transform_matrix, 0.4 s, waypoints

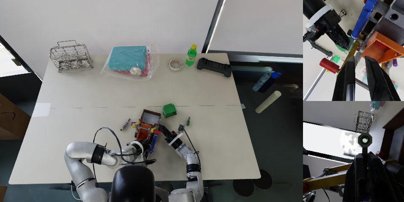R 349 -96 80, 74 66 12, 21 -6 -98, 7. L 252 -26 139, 53 -43 -73, 8 88 -46, 14. Camera -5 -37 995, 48 -2 -88, -3 -100 1
right matrix: 0.638 0.210 0.741 0.349 -0.747 -0.062 0.661 -0.096 0.185 -0.976 0.117 0.080; gripper: 0.007
left matrix: -0.842 0.075 0.534 0.252 -0.190 0.885 -0.425 -0.026 -0.504 -0.460 -0.731 0.139; gripper: 0.014

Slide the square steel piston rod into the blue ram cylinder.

right matrix: 0.633 0.207 0.746 0.339 -0.753 -0.057 0.655 -0.094 0.178 -0.977 0.120 0.078; gripper: 0.000
left matrix: -0.841 0.075 0.537 0.253 -0.191 0.886 -0.422 -0.026 -0.507 -0.457 -0.731 0.139
